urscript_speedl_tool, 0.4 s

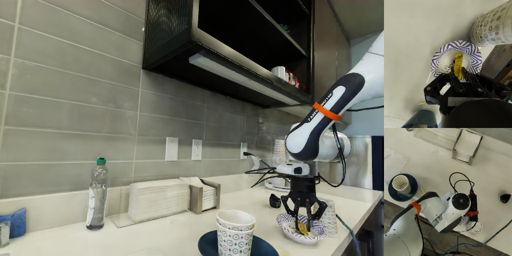R 385 254 648, -1 100 -3, 91 0 -42, 26. Camera 295, 0 -8 100, 100 -6 0

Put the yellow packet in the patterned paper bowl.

speedl(in_tool([-0.001, 0.000, 0.001, 0.00, 0.00, 0.00]), a=5)
rq_move(254)
